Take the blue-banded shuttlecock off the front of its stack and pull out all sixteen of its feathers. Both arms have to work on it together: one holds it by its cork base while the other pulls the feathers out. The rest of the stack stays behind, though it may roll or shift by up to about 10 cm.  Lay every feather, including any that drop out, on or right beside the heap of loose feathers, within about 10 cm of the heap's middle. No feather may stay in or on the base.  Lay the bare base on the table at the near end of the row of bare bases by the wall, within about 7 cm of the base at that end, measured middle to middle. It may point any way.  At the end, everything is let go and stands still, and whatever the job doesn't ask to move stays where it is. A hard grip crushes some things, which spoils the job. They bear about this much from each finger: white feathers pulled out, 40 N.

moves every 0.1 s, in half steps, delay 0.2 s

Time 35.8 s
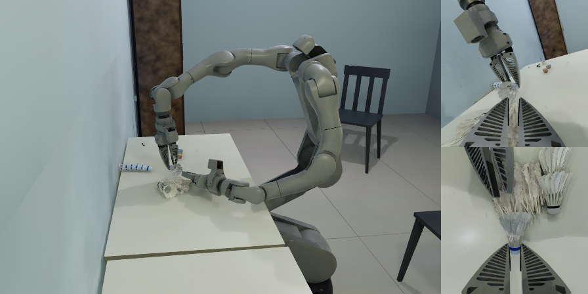C521 R441696707509600504410510457020e499593753 L458693685434512574573536558020e590654615

L485504525
L471508547
L461504550
L457502544
L467502529
L478500516
L487500505
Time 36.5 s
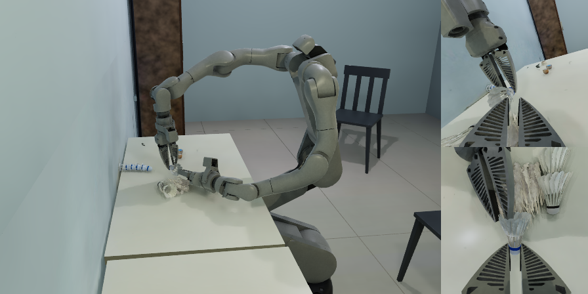C521 R441696707509600503410510457020e499592753 L452695696435512575573536558020e585656619

Re501494492 L494502499
Re501492492 L496502496500498500486
L498502496500498500486
L503500494500498500495
L505500492
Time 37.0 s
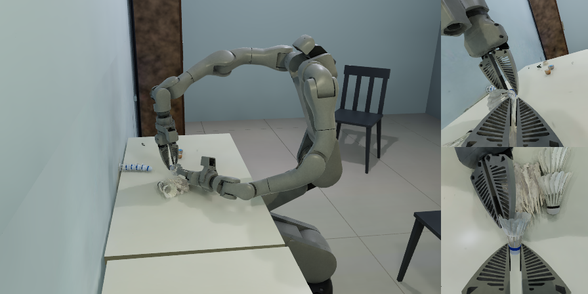C521 R441696706509599503410510457020e499592753 L450694698435512575573536558007e583656620

L516500480
R498502504 L526498466
R495502506e501490492 L537496452
Re501488490 L544494442
R501496492 L546494442
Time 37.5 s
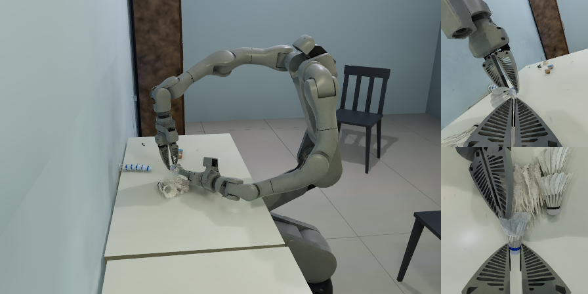C521 R441696707509599503410510457020e499591753 L453694693434512574572537558003e587655618

L543496450
L534498463
R502502502495504508490 L515504473501500492500
R502502502492506517490 L498508478501498486500
R501496510490508523490e497406572 L484510480500496484500
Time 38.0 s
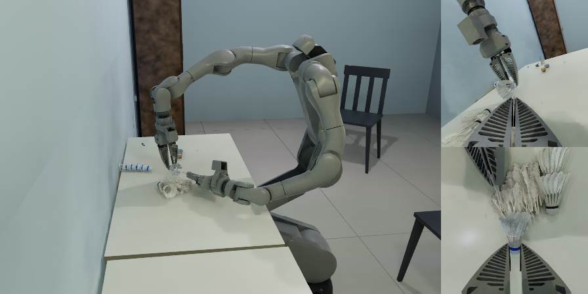C521 R441697705507600501410507457020e499587755 L462693682435513575573535558003e595652613

R501494514489510525490e503418565 L481512486500496484500
R501492512494506516490 L487506493501498490500
R503494512495506514490 L487502493501498492500
R499500508492508515490 L486502495501498492500
R505502511493508513490 L486502495501498492500
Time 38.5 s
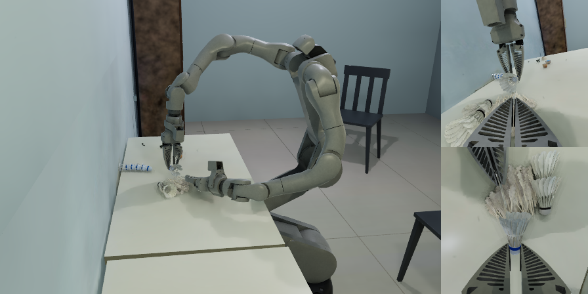C521 R440696705489599493409487461020e499573768 L459696679435521573576527560003e595651611

R503500510495506510490 L490500497503498494500
R505500509495506512490 L490502497503498492500
R503502506492508515490 L490504499501500492500
R507502509492508515490 L488502499501500492500
R507502511492508517490 L492498499501498494517
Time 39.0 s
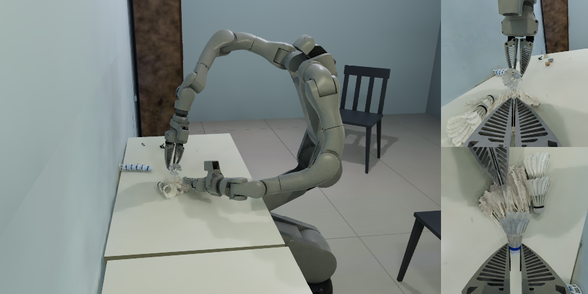C521 R440696705475596488410472466020e500570775 L457698678436525572577522560003e593651611

R507504511492508519490 L496496500500498498517
R509506511495506512490 L498496500502500500511
R509508511e503510514
R507508511
R507510513
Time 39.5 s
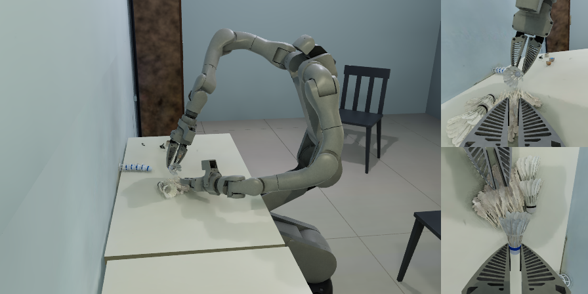C521 R439695705462591483413459472020e501570781 L456698678436526572577520561019e592651610

R509510511
R509510511
R509510509
R507508509
R504504504
